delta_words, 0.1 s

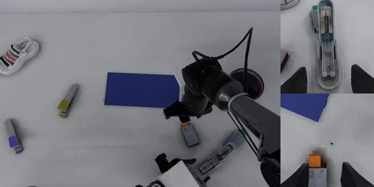R 127 823 340, 2 100 2, 94 -3 33, 31. L 132 824 198, 72 49 49, 56 0 -83, 43. Camera 868, 0 90 44, 100 0 0

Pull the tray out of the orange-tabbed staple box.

R left 10 down 1 near 5 tipnear 1 tipleft 1 open 1 L right 0 open 1
